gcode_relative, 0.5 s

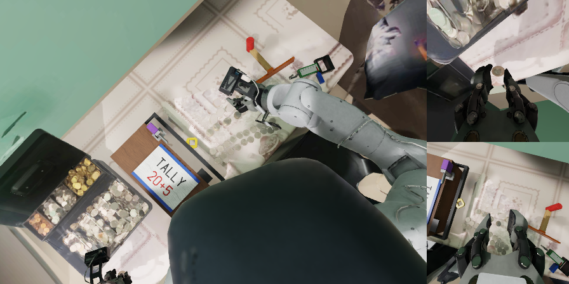R 440 -124 191, 50 50 -71, 71 -71 0, 36. L 21 385 55, 7 1 -100, 1 -100 -1, 22. Camera 190 20 1054, 15 -5 -99, -32 -95 0

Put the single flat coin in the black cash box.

T1 G91 G1 X0.0 Y0.0 Z0.0 A0.0 B0.0 C0.0 S36.2
T2 G91 G1 X6.5 Y-0.9 Z10.0 A-1.1 B0.0 C0.0 S0.0
